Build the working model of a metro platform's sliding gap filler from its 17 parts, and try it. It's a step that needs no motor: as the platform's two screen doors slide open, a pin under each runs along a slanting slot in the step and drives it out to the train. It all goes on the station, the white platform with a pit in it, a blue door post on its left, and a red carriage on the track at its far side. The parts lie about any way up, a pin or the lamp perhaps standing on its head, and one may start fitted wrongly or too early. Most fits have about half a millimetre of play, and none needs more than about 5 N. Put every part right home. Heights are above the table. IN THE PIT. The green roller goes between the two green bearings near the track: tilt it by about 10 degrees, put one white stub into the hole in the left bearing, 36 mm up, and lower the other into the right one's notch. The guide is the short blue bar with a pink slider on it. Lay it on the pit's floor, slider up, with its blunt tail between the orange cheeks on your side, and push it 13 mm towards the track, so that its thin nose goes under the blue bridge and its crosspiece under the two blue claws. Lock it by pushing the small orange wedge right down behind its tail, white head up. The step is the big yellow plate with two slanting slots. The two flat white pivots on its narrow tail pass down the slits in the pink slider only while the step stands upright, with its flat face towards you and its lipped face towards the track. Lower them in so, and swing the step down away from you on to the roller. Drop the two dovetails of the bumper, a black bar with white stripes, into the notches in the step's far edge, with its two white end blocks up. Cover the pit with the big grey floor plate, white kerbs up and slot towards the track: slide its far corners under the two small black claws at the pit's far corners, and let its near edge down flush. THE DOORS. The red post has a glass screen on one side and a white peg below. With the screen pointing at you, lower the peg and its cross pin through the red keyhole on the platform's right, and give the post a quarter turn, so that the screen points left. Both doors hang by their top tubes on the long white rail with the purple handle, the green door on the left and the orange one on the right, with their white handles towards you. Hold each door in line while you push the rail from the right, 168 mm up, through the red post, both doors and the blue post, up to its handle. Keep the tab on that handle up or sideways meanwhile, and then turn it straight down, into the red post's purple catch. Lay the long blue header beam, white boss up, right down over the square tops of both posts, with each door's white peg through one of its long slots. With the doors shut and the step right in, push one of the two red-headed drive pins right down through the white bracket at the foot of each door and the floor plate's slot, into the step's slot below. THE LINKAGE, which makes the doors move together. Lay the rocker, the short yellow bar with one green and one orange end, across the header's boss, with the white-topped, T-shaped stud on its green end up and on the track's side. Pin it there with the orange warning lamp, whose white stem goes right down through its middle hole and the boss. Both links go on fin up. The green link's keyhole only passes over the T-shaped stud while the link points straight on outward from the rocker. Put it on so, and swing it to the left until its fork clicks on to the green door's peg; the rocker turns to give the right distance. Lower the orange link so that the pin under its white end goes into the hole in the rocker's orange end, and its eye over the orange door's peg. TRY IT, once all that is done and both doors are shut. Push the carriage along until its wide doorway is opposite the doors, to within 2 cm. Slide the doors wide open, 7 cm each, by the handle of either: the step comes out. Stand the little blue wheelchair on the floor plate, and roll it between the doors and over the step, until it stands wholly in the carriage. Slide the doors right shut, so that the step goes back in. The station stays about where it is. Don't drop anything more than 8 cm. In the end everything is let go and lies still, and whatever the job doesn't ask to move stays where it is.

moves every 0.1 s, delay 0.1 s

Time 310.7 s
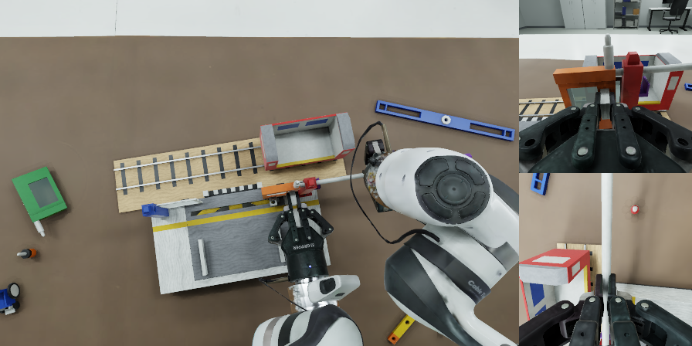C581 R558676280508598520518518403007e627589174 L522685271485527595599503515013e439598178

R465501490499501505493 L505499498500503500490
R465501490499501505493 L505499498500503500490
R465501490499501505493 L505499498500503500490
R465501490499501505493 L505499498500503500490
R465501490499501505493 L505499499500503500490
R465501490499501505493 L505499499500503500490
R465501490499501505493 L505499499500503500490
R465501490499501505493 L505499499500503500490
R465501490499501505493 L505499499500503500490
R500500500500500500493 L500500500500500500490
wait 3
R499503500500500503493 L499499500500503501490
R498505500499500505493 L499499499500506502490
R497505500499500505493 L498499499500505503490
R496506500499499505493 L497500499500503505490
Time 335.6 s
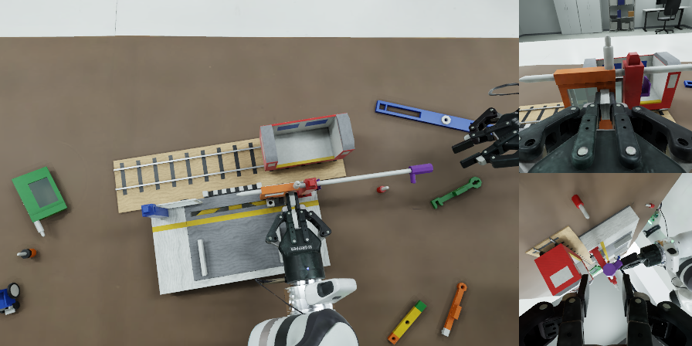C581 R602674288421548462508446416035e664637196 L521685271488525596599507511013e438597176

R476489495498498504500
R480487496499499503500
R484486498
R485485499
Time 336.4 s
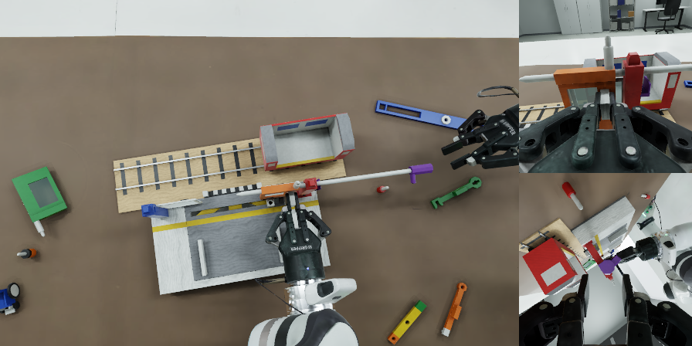C581 R597673287419542460512445417035e664639197 L521685271488525596599507511013e438597176

R497496499
hold
R501502501
R502504501
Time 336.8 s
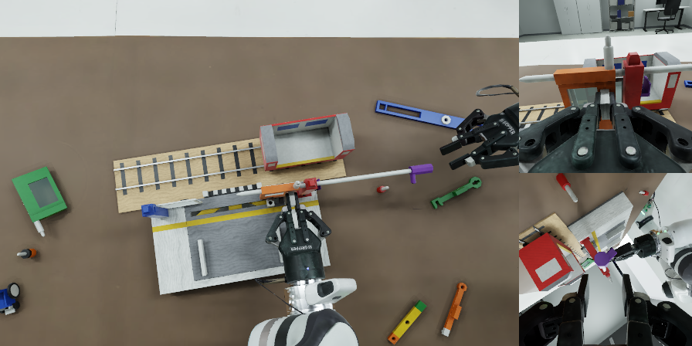C581 R595671287419543460512445417035e663637197 L521685271488525596599508511013e438597176

R501503501
R500502501
hold
hold
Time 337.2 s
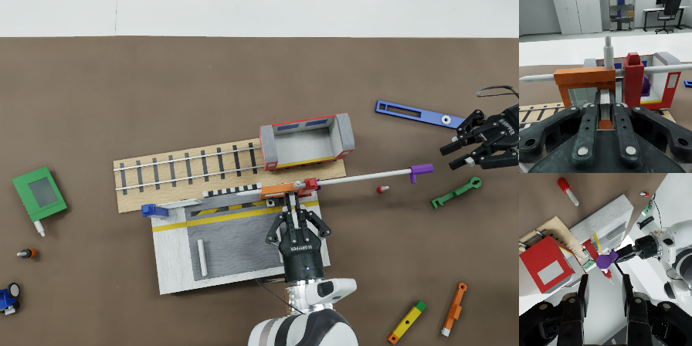C581 R596672287419543460511444418035e663637197 L521685271488525596599508511013e438597176

hold
hold
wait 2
R492506496
R482512491502500502500
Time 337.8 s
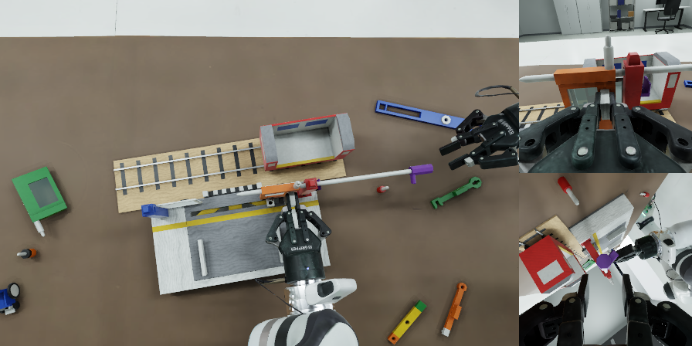C581 R595672287419543460511445417035e663637197 L522685271488525596599508511013e438597176

R475516486
R473517481
R480513481
R486508482
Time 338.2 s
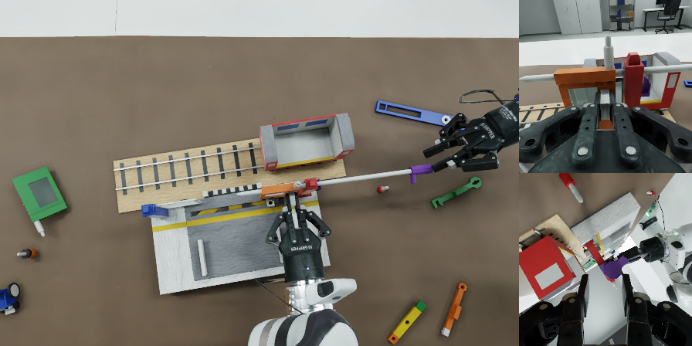C581 R588676286419543461512446417035e664637196 L522685271488525596599508511013e438597176

R494503486
R498499489
R501496492
R502495493
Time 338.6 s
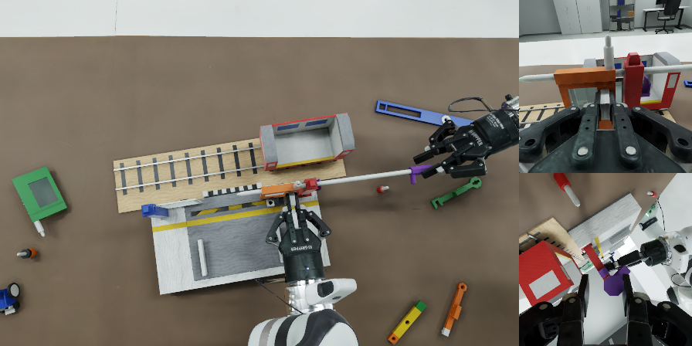C581 R585679283419542460512446417035e665636194 L522685271488525596599508511013e438597176

R502496494
R501498496
R500500498
hold
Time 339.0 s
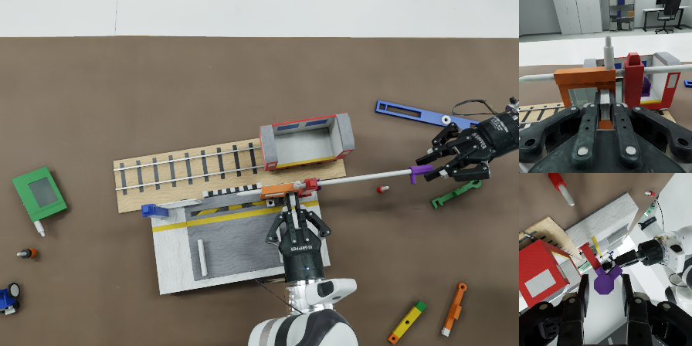C581 R586678282418542461512446417035e666636193 L522685271488525596599508511013e438597176

hold
hold
hold
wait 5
R500500502500500500466
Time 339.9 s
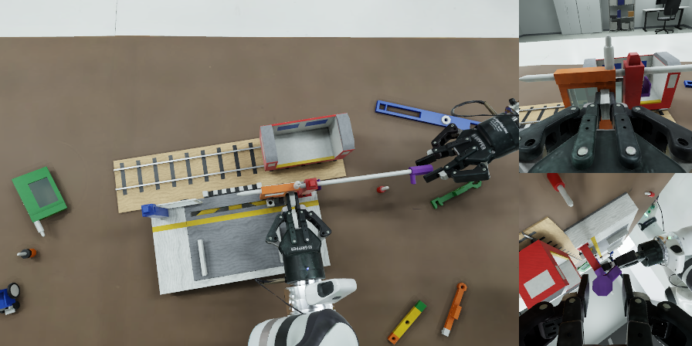C581 R586678281419543461512446417035e667636192 L522685271488525596599508511013e438597176

R500500502500500500466
R500500502500500500467
R500500502500500500482
R500500502500500500482
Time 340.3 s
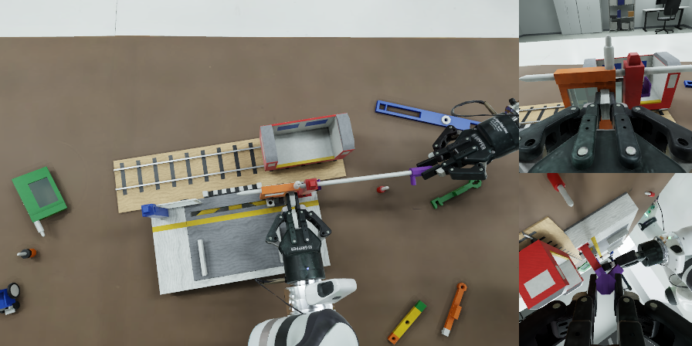C581 R586678282419543461512446416019e666636193 L521685271487525596599508511013e438597176

R500500501500500500482
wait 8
R500500501
R500500503500499500490
R499500504
R499500505500498500490
R498499505500497500490
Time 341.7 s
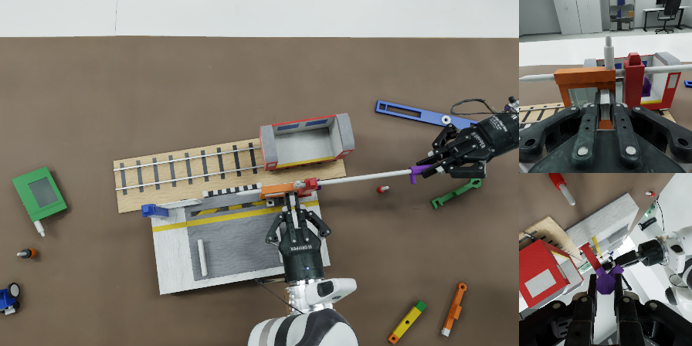C581 R586678282419543460513446417019e665636194 L521685271487525596599508511013e438597176

R498499506501497500490
R498499506501497501490
R498499505501497501490
R499500504501497501490
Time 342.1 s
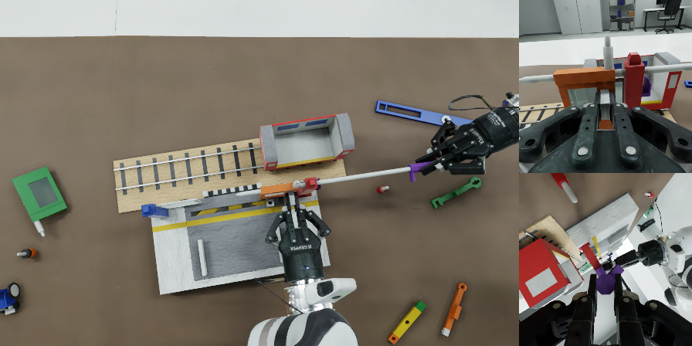C581 R585677284420543458514446417019e663636196 L521685271487525596599507511013e438597176

R499500503 L502500499
R499500502 L502500499
L502500499
L502500499
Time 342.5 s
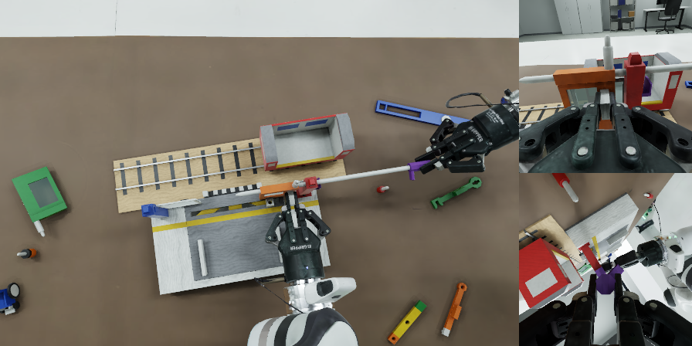C581 R585677284421544457514446417019e662636197 L521685271487525596599507511013e438597176

L502500499
L502500499
L502500499
L502500499
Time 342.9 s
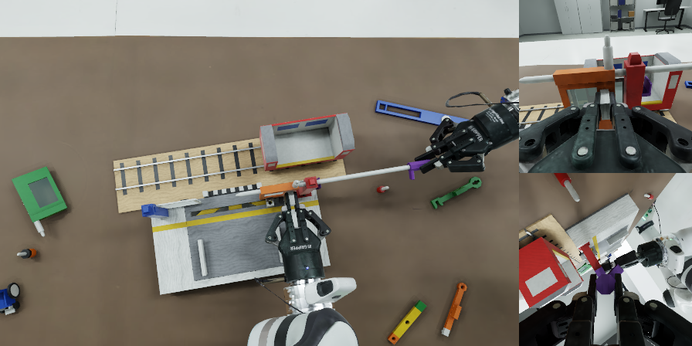C581 R585677284421544457515446417019e662636197 L521685271487525596599507511014e438597176

L502500499
hold
hold
hold
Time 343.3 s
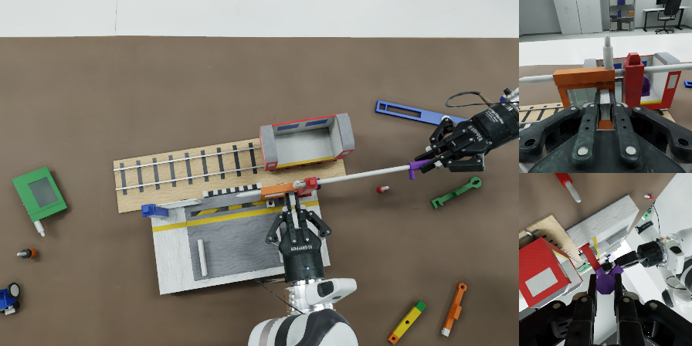C581 R585678284421543457516447417019e662637198 L521685271488525596599507511014e438597176

R499498499
R499498499
R499498499
R499499500 L500500500
R500499500
L499500500500500500514
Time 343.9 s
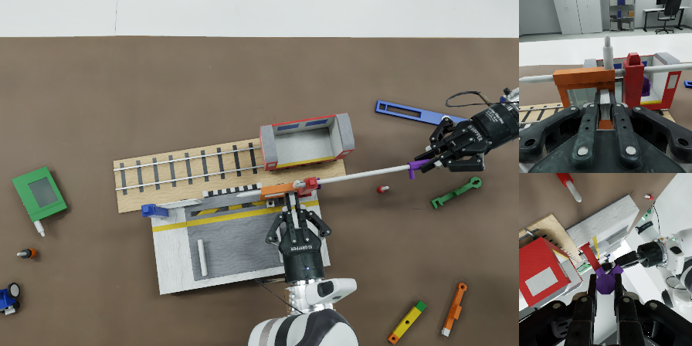C581 R585678285421543457516447417019e662638198 L521685271487525596599507511014e438597176

L499500500500500500511
L499500500500500500511
L498500501
L494500505
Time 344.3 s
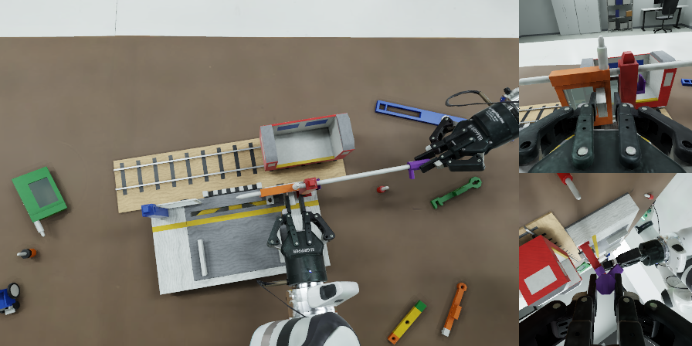C581 R585677285421543457517448416019e662638198 L523685269489525596599508509025e439597176

R501502500 L492500506
R501502500 L492500506
R501502500 L493500505
L496500503
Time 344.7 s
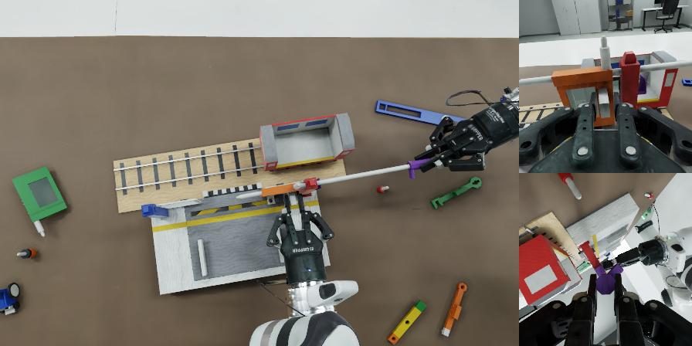C581 R585677285420543457517447417019e662638198 L522685271488525596599508510024e439597176

L498500501
hold
hold
hold
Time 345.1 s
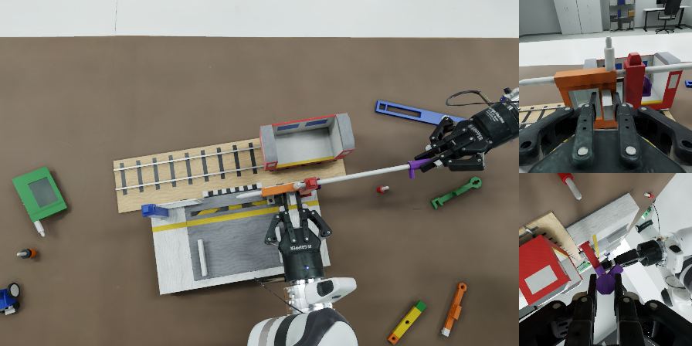C581 R585677285420543457517447417019e662638198 L521685271487525596599508511024e438597176

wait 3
L502496489
L503492480
L499485468499499499500
L492478459497498499500
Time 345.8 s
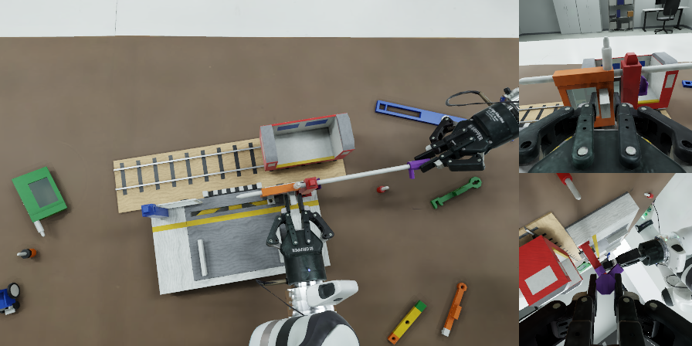C581 R585677285420543457516447417019e662638198 L523684269488526596599507511024e438596175

L467476463492495496500
L444475471487493493500
L421476480481492490500
L406476486478491488500
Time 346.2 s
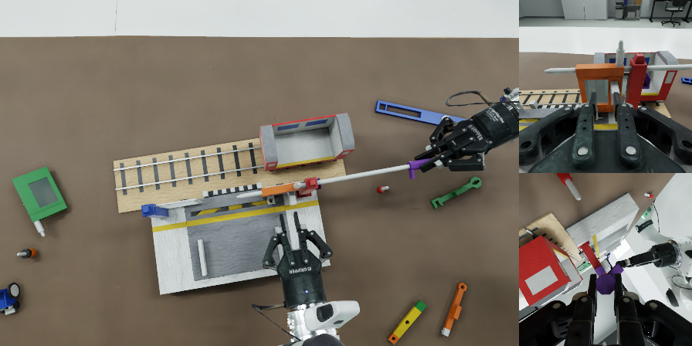C581 R585677285420543457516447417019e662638198 L515680259484539591598500517024e431589162

L399475486477490486500
L398475484477490485500
L400476481477490485500
L403478480477490485500
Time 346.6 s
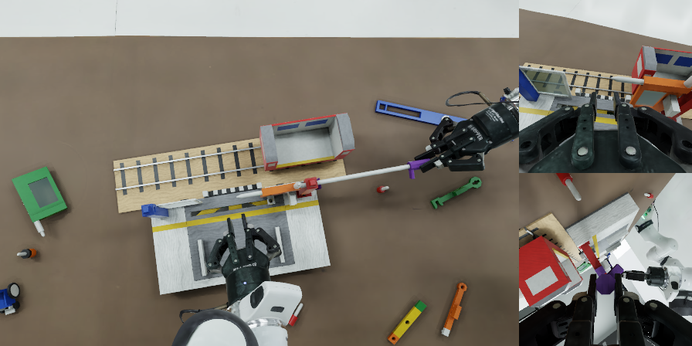C581 R585677285420543457516447417019e662638198 L487673257482565574595491531024e417582141

L406480480477490484500
L410482479477490483500
L415484478477491483500
L418486478477491483500
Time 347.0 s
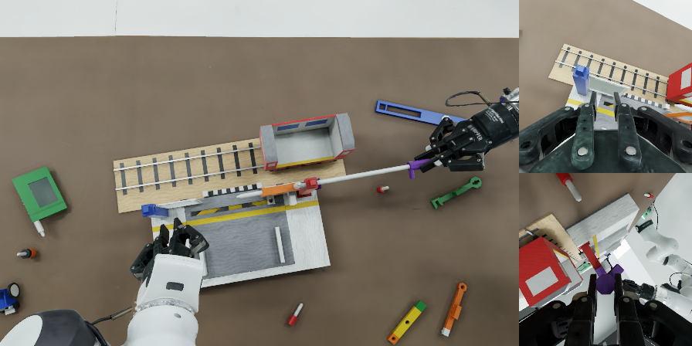C581 R585678285420543457516447417019e662638198 L458667254487583554587484546024e404582124

L421498480479495487500
L424509484482499490500
L425524488485503493518
L426535491486505494518
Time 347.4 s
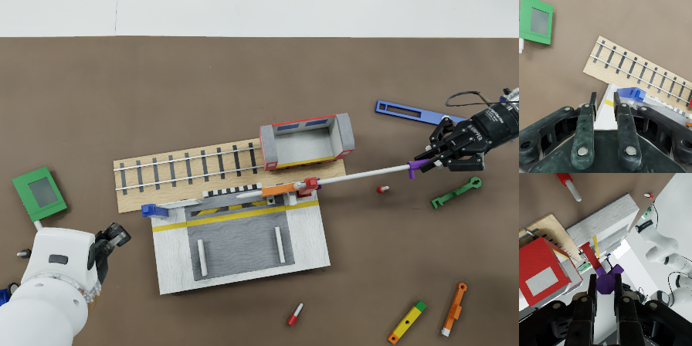C581 R585678285420543457516446417019e662638198 L432666251494593537582483554025e394584118

L424541493487506495518
L422542495488506496505
L421541498489506496500
L421542501489506496500
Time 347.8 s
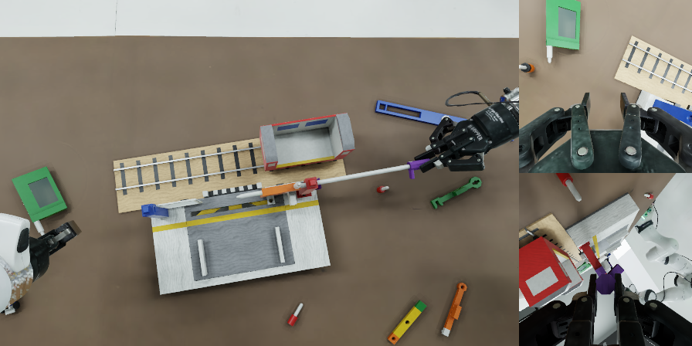C581 R585678285420543457516447417019e662638198 L410676250500596527584486553042e390585118

L423542504490506496500
L424542507490506497500
L438540512492505498500
L451540514493505500500
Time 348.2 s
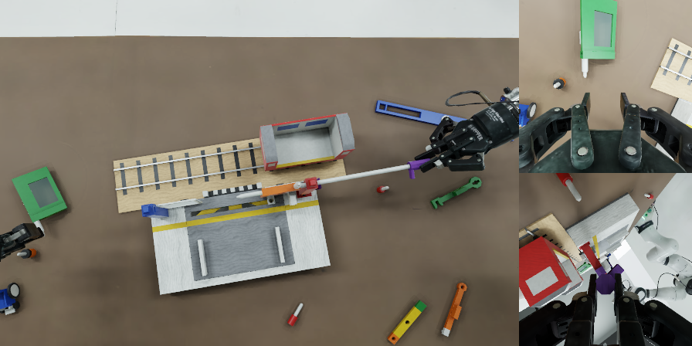C581 R585677285421543457516447417019e662638198 L385689248507598517585485550042e389584125

L472537515495504501500
L487534515496503502500
L496523513497502502500
L499513511
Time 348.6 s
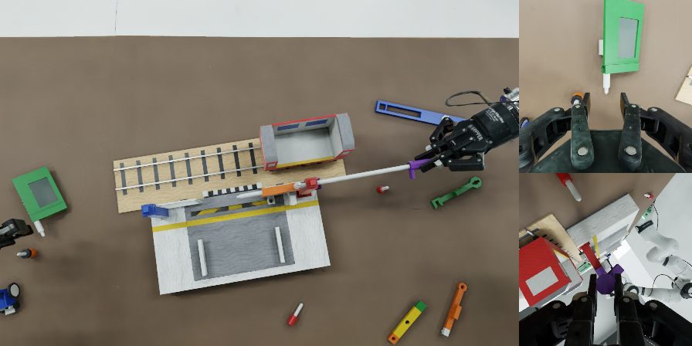C581 R585677285421543457516446417019e662638198 L378699249507599513586488549042e390582134

L499505509
L498501508
L498500507
L498501506
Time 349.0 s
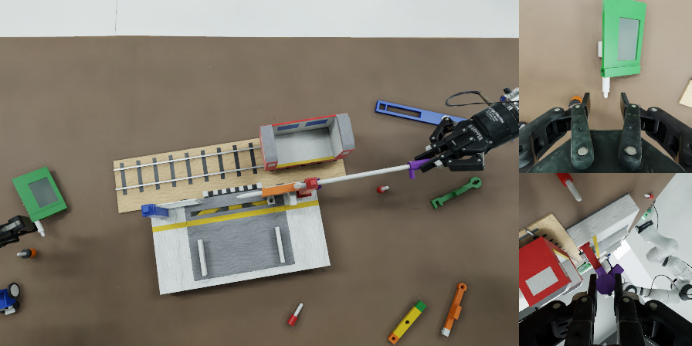C581 R585677285421543457516447417019e662638198 L378699250506599512587488549042e391582137

L499502504
L499503502
L500502500
hold
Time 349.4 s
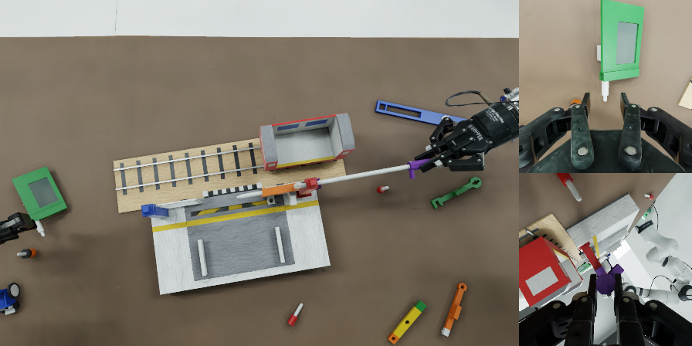C581 R585677285421543457516447417019e662638198 L378700252506599512587489548042e392582139

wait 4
L501499499
L501499499
L501499499
L501499499
L502510500501500499500
L503522501
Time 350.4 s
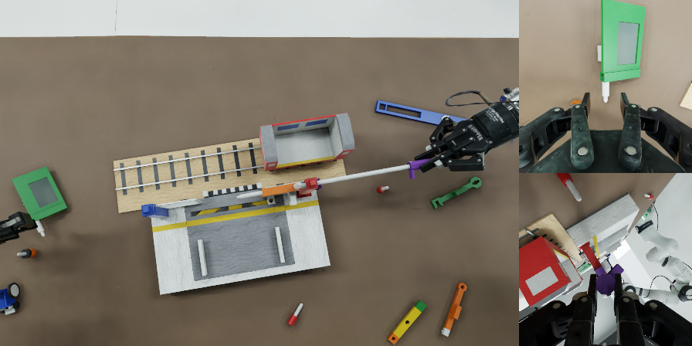C581 R585677285421543457516447417019e662638198 L378700252506599512587489548042e392582140

L503530502
L502538503
L501535503
L500530503
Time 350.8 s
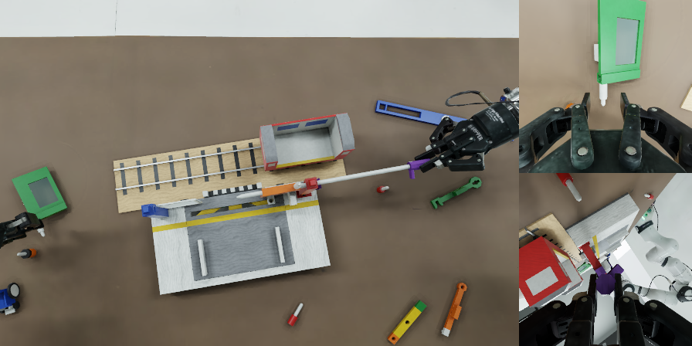C581 R585677285421543457516447417019e662638198 L379706252509599513587486548042e393582143

L499521502
L499513501
L498508501
L499505501
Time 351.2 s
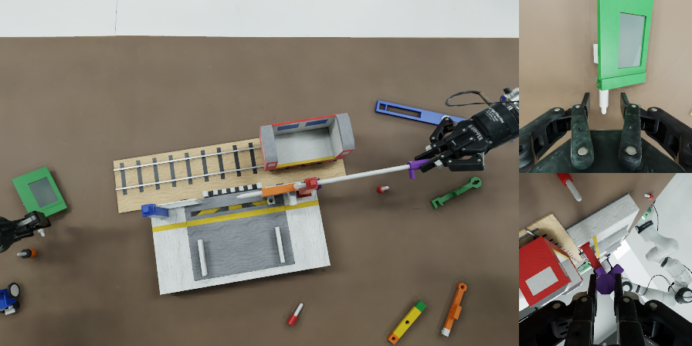C581 R585677285421543457516447417019e662638198 L379711253507599512587488548042e395582149

L499505501
L499505501
L499505500
L500505499
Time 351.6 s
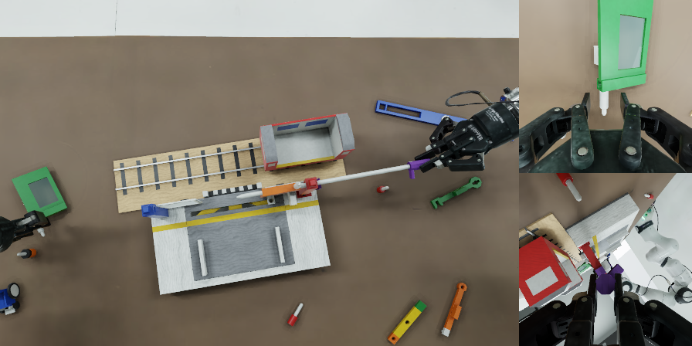C581 R585677285421543457516447417019e662638198 L379711253507599512587488548042e395582149

L500504499
L500503499
hold
hold
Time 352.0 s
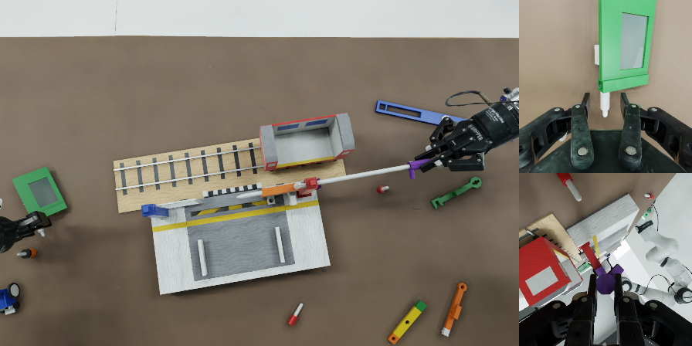C581 R585677285421543457516447417019e662638198 L379712253506599512587488548042e396582150

hold
hold
L501499500500501499460
L501499500500501499460
L500499500500501500460
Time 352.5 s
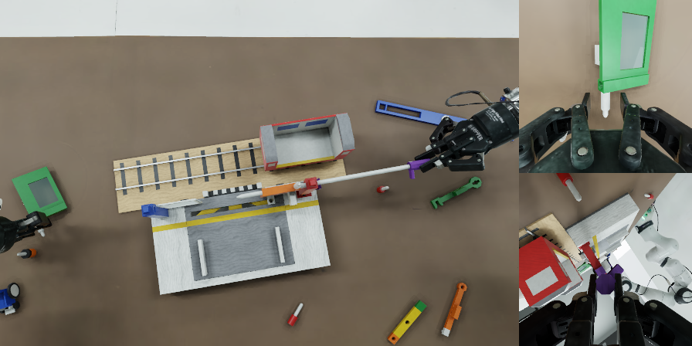C581 R585677285421543457516447417019e662638198 L379712253507599512587488547025e396582150

L500499500500500500475
L500499500500500500487
L500499500500500500488
L500499500500500500488
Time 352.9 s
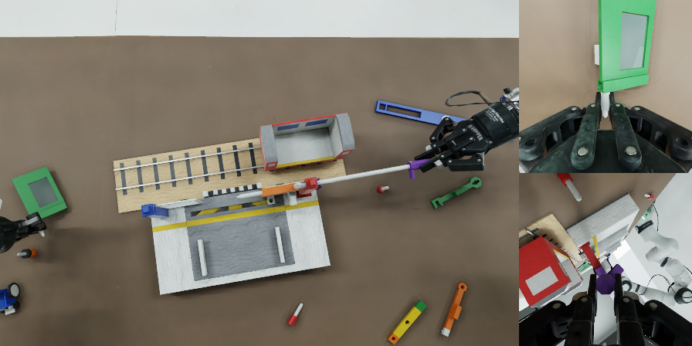C581 R585677285421543457516447417019e662638198 L379712253507599512587488547012e395582149

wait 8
L500489500
L500479500
L504460496499500499490
L507443492498499498490
L517429479495499495490
L525421467492498492490
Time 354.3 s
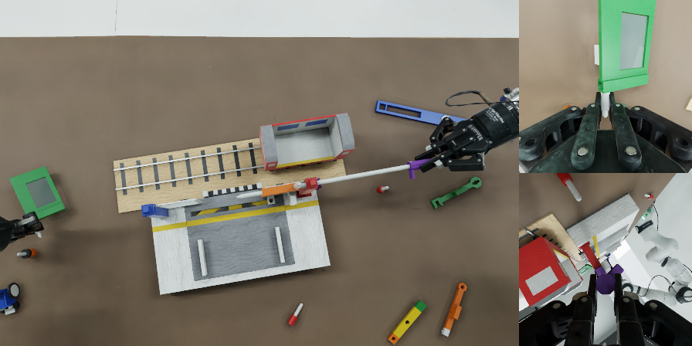C581 R585677285421543457516447417019e662638198 L381703252509599508588488547012e393582142

L532420458490498490490
L535421454489497490490
L539427454486497490490
L543432456484497488490
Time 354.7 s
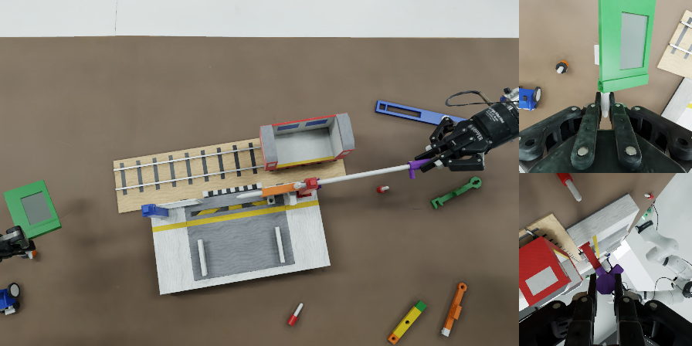C581 R585677285421543457516447417019e662638198 L392681239520598496586485549012e389583128

L551439461482496486490
L555445466480496486490
L562454474477497485490
L566461479474497484490
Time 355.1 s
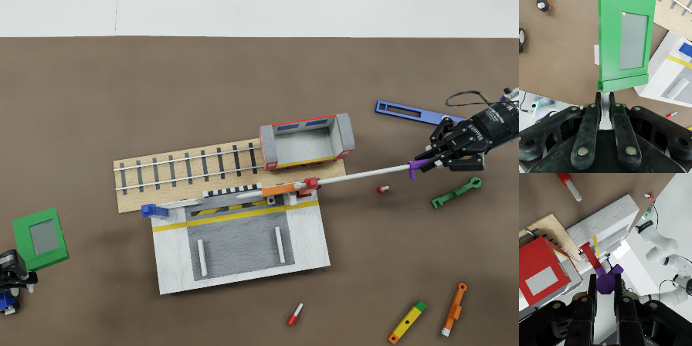C581 R585677285421543457516447417019e662638198 L408664226536591478582481554012e388584125

L568472489471498484490
L568481498469498484490
L568490508468499485490
L568496514467500485490
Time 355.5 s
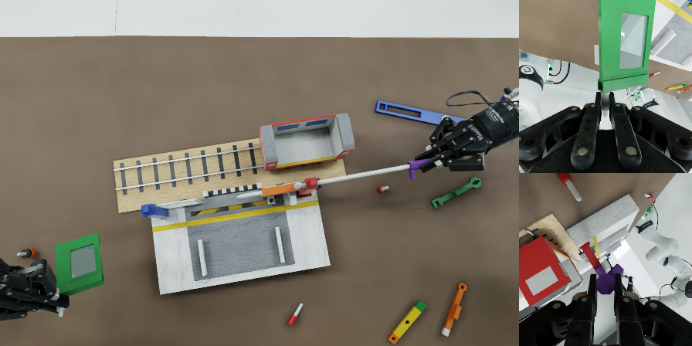C581 R585677285421543457516447417019e662638198 L426656221551576459578480560012e391582133

L567501522467501486490
L566504528467501486490
L563509537468502487490
L561512545469502487490
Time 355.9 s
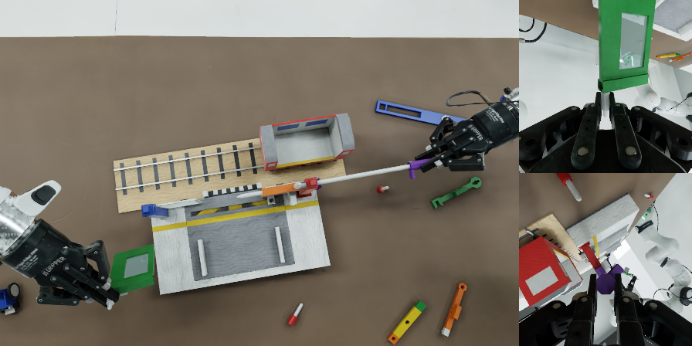C581 R585677285421543457516447417019e662638198 L450656225563546437574487565012e405584159

L557516554470503487490
L554518561471505488490
L548518566473505489490
L542517568475506490490
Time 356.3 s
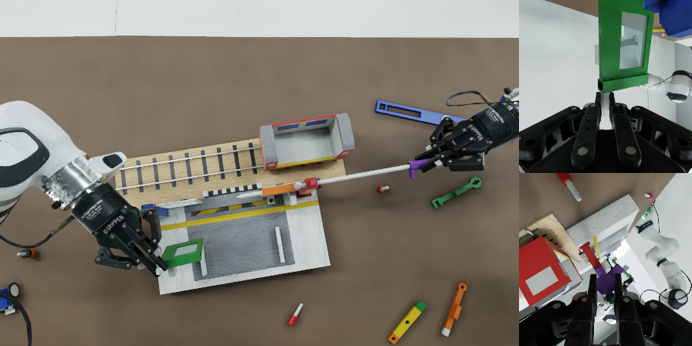C581 R585677285421543457516447417019e662638198 L466659237567520429574493567012e417594183

L527519564481506492490
L515519557486506494490
L502517545492505497490
L496513536495504498490
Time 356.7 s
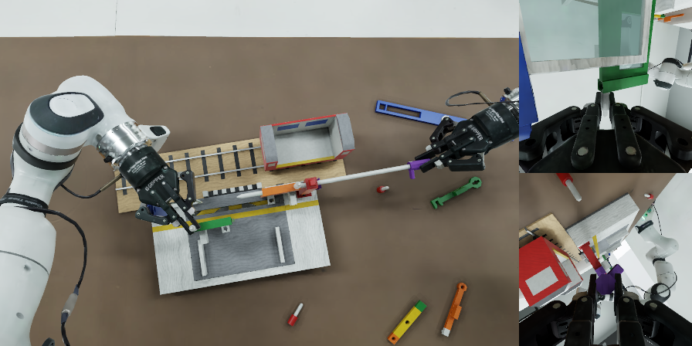C581 R585677285421543457516447417019e662638198 L476666253566501425575499566012e423614203

L500500500500500500490
L500500500500500500490
L500500497
L500499497
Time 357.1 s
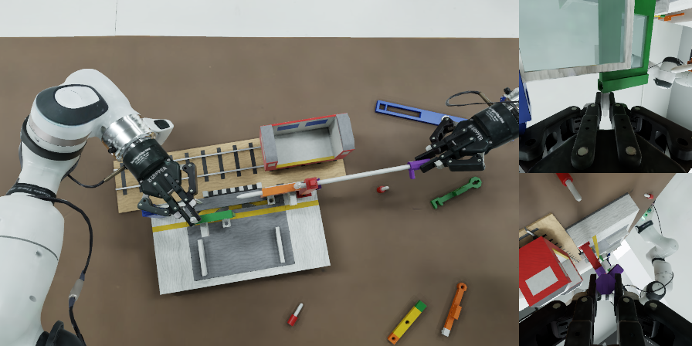C581 R585677285421543457516447417019e662638198 L476667256565500424576500565012e422619207

L501496500498500500490
L502492502496501501490
L501493511496501501490
L500495519496501501490
L499500522497501500490
L497507521497501499490
L497512516496501499490
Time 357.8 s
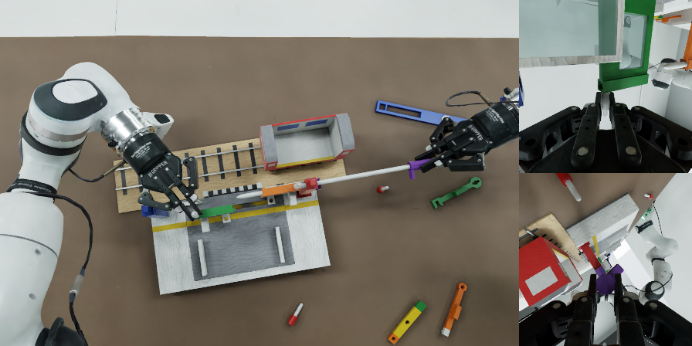C581 R585677285421543457516447417019e662638198 L477666259565502424576501565012e422621208

L497514511496501498490
L498509508496501498490
L499503506497501498490
L499498505497501498490
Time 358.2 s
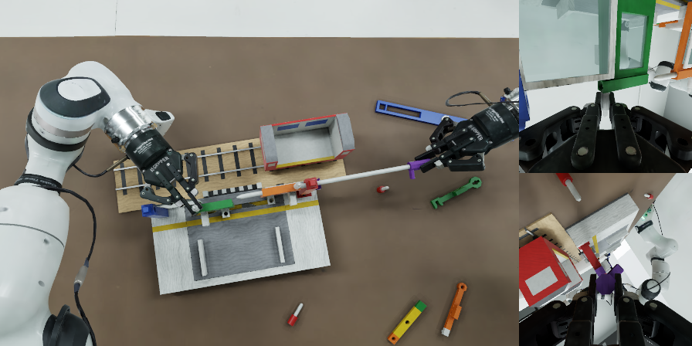C581 R585677285421543457516447417019e662638198 L476671261565501424576502565012e421625210

L499496504497501498490
L499495504497501498490
L499496503497501498490
L499497503497501499490
